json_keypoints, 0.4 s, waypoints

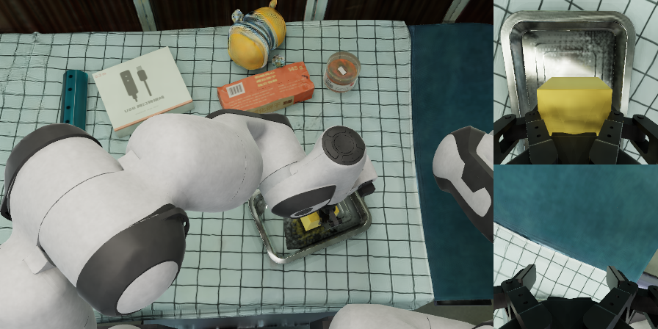R 300 -449 170, 0 0 -100, -93 -36 0, 85. L 293 -167 62, -3 0 -100, -94 -33 3, 56. Camera 20 -5 1107, 34 -1 -94, -4 -100 0
{"right": {"points": [299.6, -448.5, 290.3, 348.4, -429.8, 170.3, 250.9, -467.6, 170.3]}, "left": {"points": [296.8, -166.6, 182.1, 257.2, -179.3, 63.3, 328.8, -154.2, 61.1]}}

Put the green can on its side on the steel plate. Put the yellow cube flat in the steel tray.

{"right": {"points": [300.5, -447.5, 290.6, 349.2, -428.8, 170.4, 251.4, -467.2, 170.7]}, "left": {"points": [298.7, -162.2, 185.2, 282.0, -168.3, 65.1, 316.4, -156.2, 65.2]}}
